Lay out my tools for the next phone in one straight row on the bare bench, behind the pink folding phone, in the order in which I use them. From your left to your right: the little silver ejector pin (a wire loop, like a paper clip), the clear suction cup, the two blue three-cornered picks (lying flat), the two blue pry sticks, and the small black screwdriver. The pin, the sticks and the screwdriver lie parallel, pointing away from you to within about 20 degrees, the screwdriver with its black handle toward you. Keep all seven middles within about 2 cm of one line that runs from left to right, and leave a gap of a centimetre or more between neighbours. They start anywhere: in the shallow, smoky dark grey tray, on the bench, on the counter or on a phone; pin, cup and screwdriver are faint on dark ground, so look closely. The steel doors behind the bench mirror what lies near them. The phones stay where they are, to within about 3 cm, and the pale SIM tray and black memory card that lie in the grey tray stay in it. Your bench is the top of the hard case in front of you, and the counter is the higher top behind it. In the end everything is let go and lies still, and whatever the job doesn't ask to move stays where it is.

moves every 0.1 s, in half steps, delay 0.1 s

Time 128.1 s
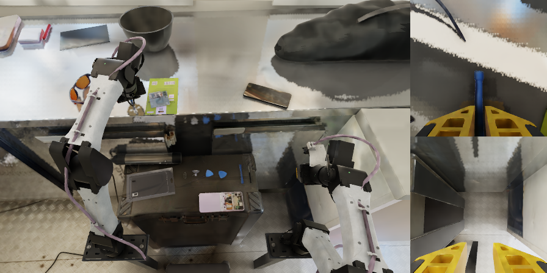C556 R587684342495586551599499511021 L431651400473582550591504542007

L502492504
L502508506
L502510502
L502510502
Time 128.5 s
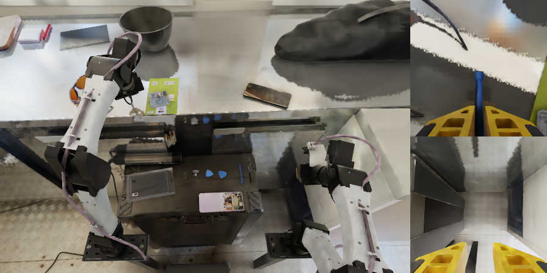C556 R587684342495586551599499511021 L431646400474580554591501542007

L502510502
L502510502
L502510502
L502510502
L500510502
L500510502
L517510481496502500495
L535510461494504500495
L548502440496504500495
L557478426504506500495
L547466423508502499495
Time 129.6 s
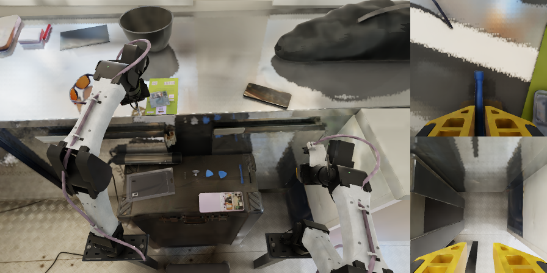C556 R587684342495586551599499511021 L438651396476583550593504537007

L539464423508500501495
L537474425506498502495
L541482425504498504495
L524484446504496504495
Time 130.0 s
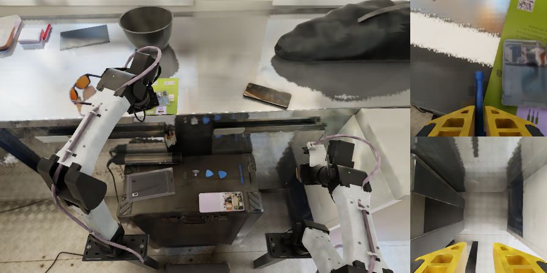C556 R587684342495586551599499511021 L448648384480582553595503532007

L524484448504496502495
L528488442504496502495
L539490431504500502495
L546498437506500502495
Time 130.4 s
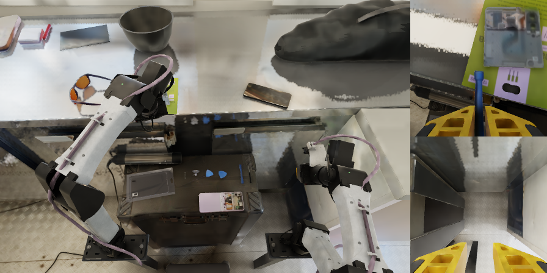C556 R587684342495586551599499511021 L456648375482583553596504528007

L546506445506498502495
L541514453506498504495
L540526465506496504495
L540532473508496501495
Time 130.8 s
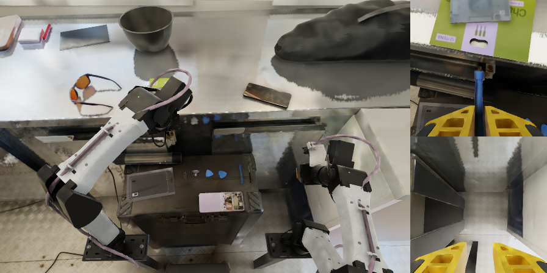C556 R587684342495586551599499511021 L467652367484583553597504522007

L545536481508498499495
L547542483506500502495
L549546485506500504495
L551556486504500504495
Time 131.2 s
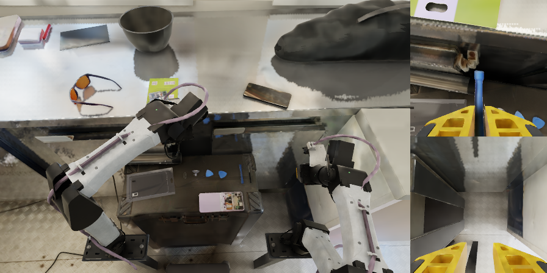C556 R587684342495586551599499511021 L477658363487582555598502519007

L531544492502496506495
L530546492502496506495
L538546493504498504495
L549558488504502506495
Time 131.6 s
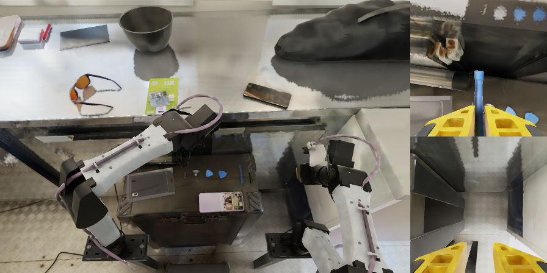C556 R587684342495586551599499511021 L485666361489582556599502516007

L531546492503500508495
L531546492503500508495
L538546493504500506495
L549558488504502506495
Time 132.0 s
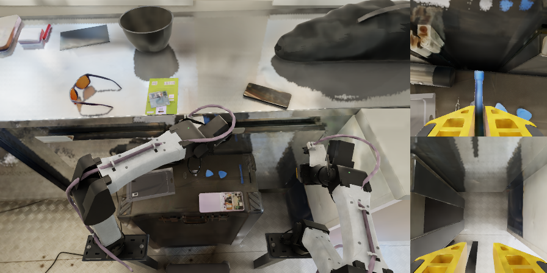C556 R587684342495586551599499511021 L493673359491582556599502512007

L531548490502500506495
L531548492502500506495
L540546493504500504495
L551558488504502506495
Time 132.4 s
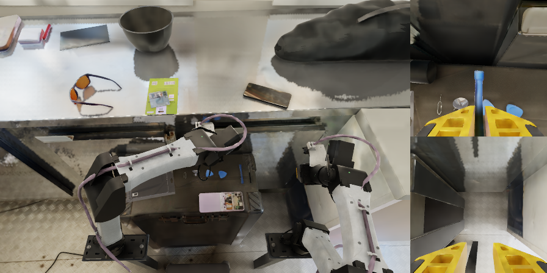C556 R587684342495586551599499511021 L502681358493582556600502509007

L535544489502500506495
L536540493504500504495
L546536497506500502495
L560546494506502502495
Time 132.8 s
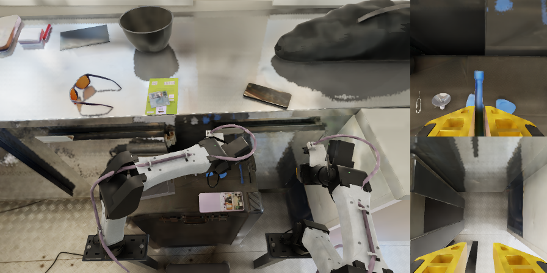C556 R587684342495586551599499511021 L509691355493583555600505505007

L546532497506502502495
L546528501508500497495
L554528504510500495495
L564540501510502495495
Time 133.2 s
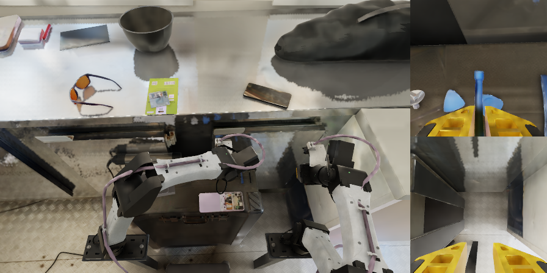C556 R587684342495586551599499511021 L516699353494583555600506502007

L542530499508500499495
L532526502508498499495
L533520510508498497495
L535522510508498497495
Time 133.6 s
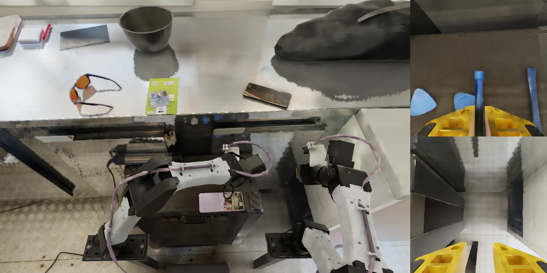C556 R587684342495586551599499511021 L523707352496583555600505499007

L528526506508498499495
L522516504508498499495
L519510507508496499495
L515504509508496497495
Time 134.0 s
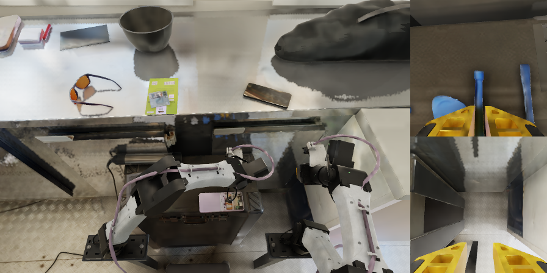C556 R587684342495586551599499511021 L526713352496583555600506498007

L515506509508496497495
L511508507508496499495
L509512507506496502495
L511512507506496502495
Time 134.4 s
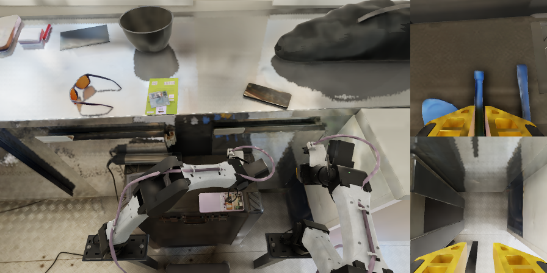C556 R587684342495586551599499511021 L527715353497583555600505498007

L513506507508496499495
L508504505506496500495
L506504504
L506504504
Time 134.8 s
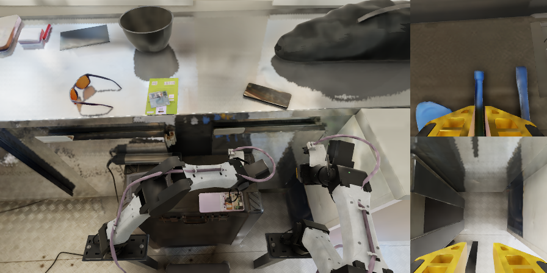C556 R587684342495586551599499511021 L528715353497583556600505499007

L506504504
L506504502
L502504500
hold
hold
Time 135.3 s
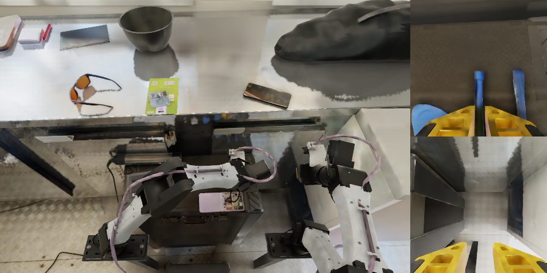C556 R587684342495586551599499511021 L529716354496581558600505500007

hold
hold
hold
L500502498500502500514
L500502498500502500511
